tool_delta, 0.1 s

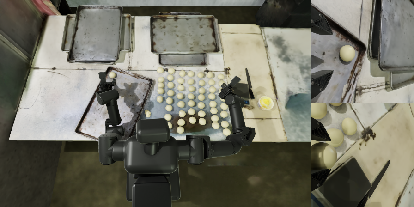R 626 1173 547, 45 72 52, 75 0 -66, 54. L -365 1164 601, -8 68 72, 99 0 11, 72. Camera 1274, 1 95 33, 100 -1 0

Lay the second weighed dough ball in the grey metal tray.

R463451469506500494498 L500500500500500500500
